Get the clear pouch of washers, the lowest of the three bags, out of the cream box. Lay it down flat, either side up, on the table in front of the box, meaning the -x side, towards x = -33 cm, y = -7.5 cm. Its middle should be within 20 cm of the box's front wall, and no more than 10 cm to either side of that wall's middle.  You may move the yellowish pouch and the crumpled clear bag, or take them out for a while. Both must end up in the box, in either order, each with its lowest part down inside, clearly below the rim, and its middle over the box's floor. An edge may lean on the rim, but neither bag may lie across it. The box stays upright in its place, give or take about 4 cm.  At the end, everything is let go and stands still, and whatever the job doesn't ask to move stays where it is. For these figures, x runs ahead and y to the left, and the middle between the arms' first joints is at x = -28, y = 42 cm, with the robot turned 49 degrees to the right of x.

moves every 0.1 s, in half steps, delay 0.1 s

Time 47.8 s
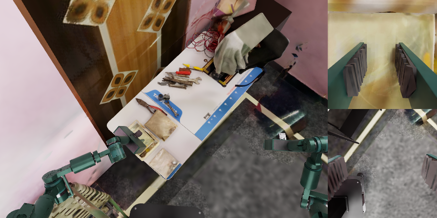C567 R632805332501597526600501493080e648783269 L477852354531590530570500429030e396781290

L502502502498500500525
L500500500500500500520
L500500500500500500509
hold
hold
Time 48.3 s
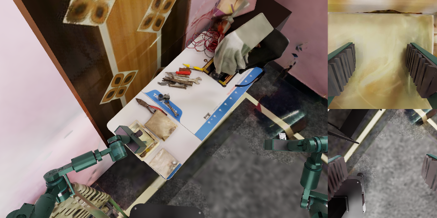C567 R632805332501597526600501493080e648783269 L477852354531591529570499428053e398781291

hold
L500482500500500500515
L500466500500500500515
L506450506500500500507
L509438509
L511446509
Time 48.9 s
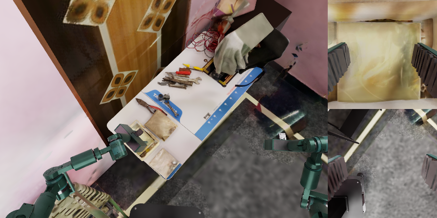C567 R632805332501597526600501493080e648783269 L479843355530591529569500428068e398779293

L509462509
L504480506
L502494502
hold
hold
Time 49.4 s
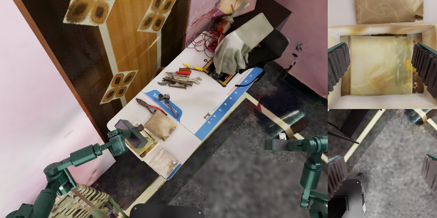C567 R632805332501597526600501493080e648783269 L479838356530591529569500428068e399776297

L506500506e506500502
L523504523502498498500e526496506
L545508541502496496500e553492513
L561506552502496496500e575486515
L570504556502496498500e587478516
L572502554502496498500e593472514
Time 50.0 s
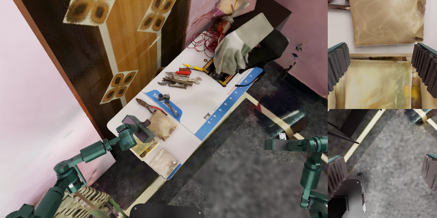C567 R632805332501597526600501493080e648783269 L490840365531590531572499430068e411774299

L567500546502496498500e587470508
L558500534502496498500e576472505
L544498523e558476500
L527498512502500500500e534486500
L510498505e512494499
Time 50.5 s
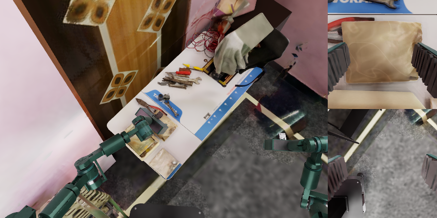C567 R632805332501597526600501493080e648783269 L504840376531589534574499433068e431768301

hold
hold
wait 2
L502510500
L502522502
L502524502
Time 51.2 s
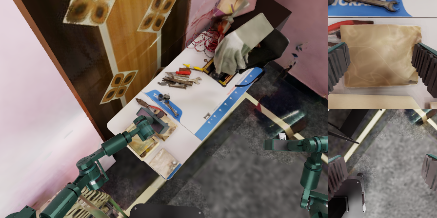C567 R632805332501597526600501493080e648783269 L505841376531589534574499433068e432767300

L504520502
L504514500
L502512500500498500500
L500516500
L502516500
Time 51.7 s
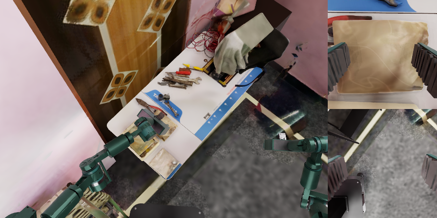C567 R632805332501597526600501493080e648783269 L505847377531589534575499434068e436767299

L502508500
L502508500
L500510500
L500510500
L500510500
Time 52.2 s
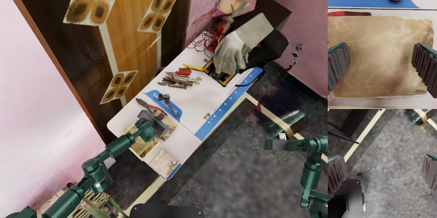C567 R632805332501597526600501493080e648783269 L505850377531589534575499434068e438766298

L502508500
L502508500
L500508500e498496504
L500508500e498496504
L500510500
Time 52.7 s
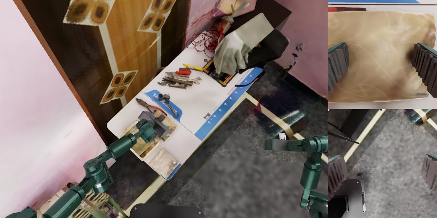C567 R632805332501597526600501493080e648783269 L506852376531589533574499433068e440766298

L500508500
L502506498
L502506500
L500508500
L500508500
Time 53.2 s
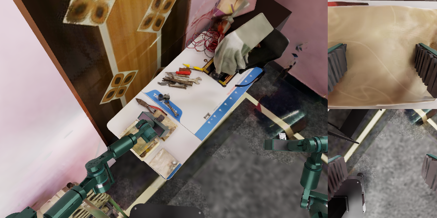C567 R632805332501597526600501493080e648783269 L505854376531589534575499434068e441765298

L502506500
L502502500500500500460
L500500498500500500460
L500500500500500500460
L500502500500500500460
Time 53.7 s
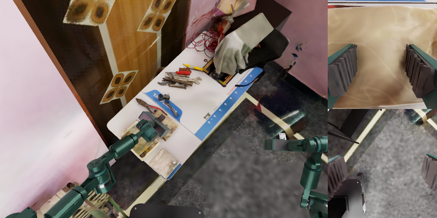C567 R632805332501597526600501493080e648783269 L506854377531589534575499434040e443764297

L500500500500500500460
L500500500500500500461
L500502498500500500461
hold
hold
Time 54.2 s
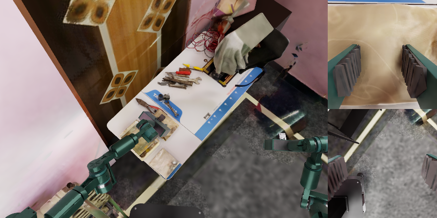C567 R632805332501597526600501493080e648783269 L506854377531588535575499434040e443764297

hold
hold
L500488500
L498474500
L496456502
L498442500
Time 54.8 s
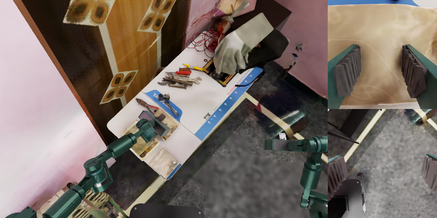C567 R632805332501597526600501493080e648783269 L506850377531589534575499433040e439765299

L498438502
L500436502
L498452502
L498466504
L498482502
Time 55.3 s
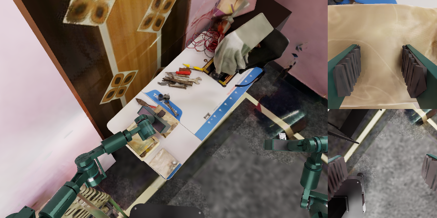C567 R632805332501597526600501493080e648783269 L506836376531589534574500433040e431765303

L500494502
hold
hold
L496500498e494504500
L487504489e480512497
L475510478498502500490e462522494
